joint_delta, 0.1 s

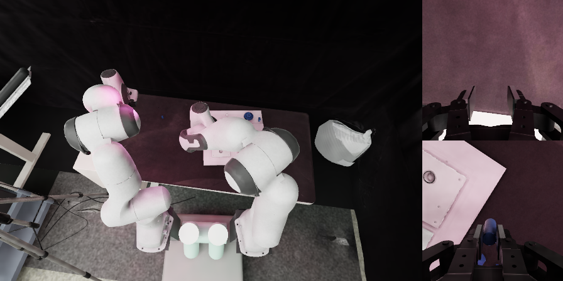R joints 77 8 -40 -140 10 146 130, 389 38 126, -1 1 -100, -56 83 2, 14. L joints 19 23 2 -115 -1 138 63, 568 462 121, 0 0 -100, -100 -5 0, 36. Camera -163 -20 1209, 47 0 -88, 3 -100 2

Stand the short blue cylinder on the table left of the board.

R518525524534502486516486 L500500500500500500500501
